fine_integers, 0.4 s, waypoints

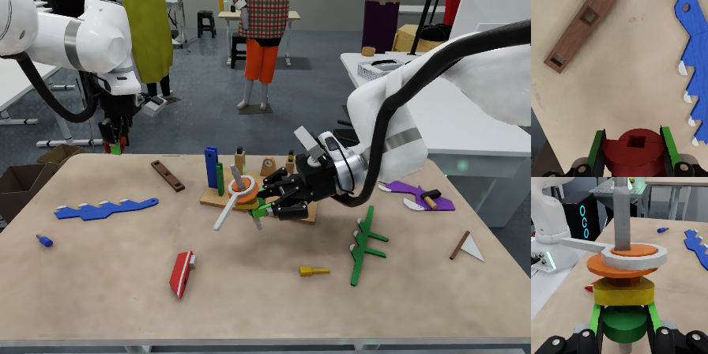R 368 9 147, -25 94 -24, 96 26 2, 40. L 622 378 126, -8 13 -99, -100 4 9, 52. Camera -75 5 557, 79 -3 -61, -2 -100 2
36792,854,14664,-11515,-15305,-9253,4018,62226,37793,12642,-21402,22483,2320,5189

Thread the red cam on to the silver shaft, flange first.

36797,855,14651,-11474,-15210,-9294,26,59829,34866,18837,-20553,26446,3408,1171
